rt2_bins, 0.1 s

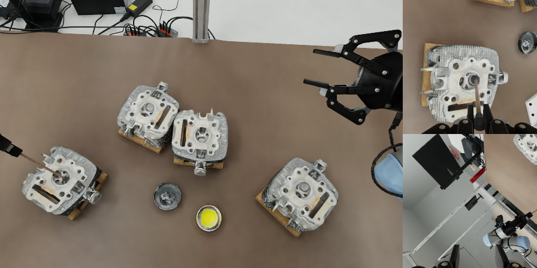R 476 -208 518, 36 91 -19, -70 13 -70, 44. L 405 417 241, -20 -40 -89, -34 -82 45, 15. Camera 210 -29 846, 40 -1 -92, 4 -100 3

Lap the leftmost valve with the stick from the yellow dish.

0 128 128 128 128 128 128 128 128 128 128 122 114 98 255
